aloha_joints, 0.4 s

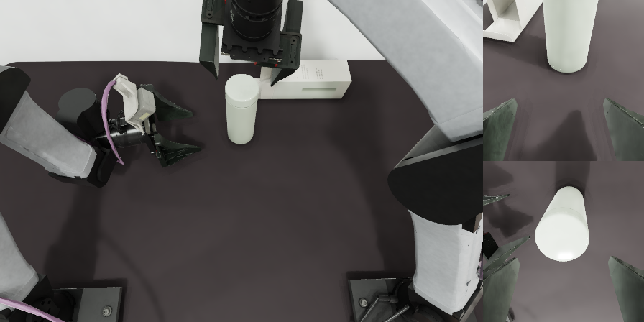R joints 40 128 141 -86 12 45, 353 -21 211, 36 3 -93, -9 -99 -7, 87. L joints -10 126 36 81 67 6, 342 92 46, 23 -97 -6, -97 -23 2, 87. Camera 54 0 549, 39 -3 -92, -3 -100 2
[-0.173, 2.198, 0.633, 1.418, 1.164, 0.108, 1.00, 0.705, 2.234, 2.455, -1.493, 0.209, 0.781, 1.00]

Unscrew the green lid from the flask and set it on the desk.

[-0.186, 2.206, 0.656, 1.421, 1.199, 0.099, 1.00, 0.715, 2.258, 2.513, -1.510, 0.227, 0.796, 1.00]
